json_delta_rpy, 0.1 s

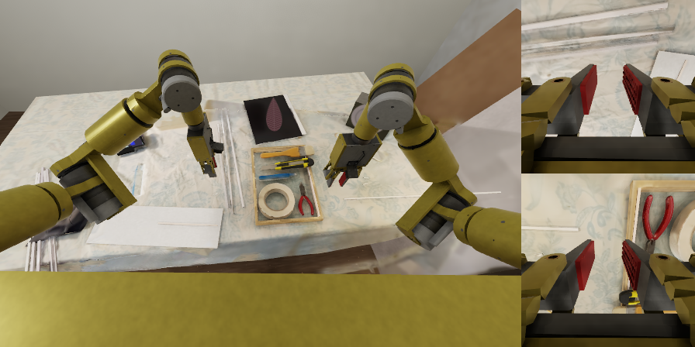R 410 -231 109, 0 1 -100, -8 100 0, 31. L 454 166 112, 1 0 -100, -100 -9 -1, 29. Base. Head 0 55. Camera 63 0 684, 55 1 -84, 1 -100 -1

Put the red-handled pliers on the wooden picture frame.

{"done": true}
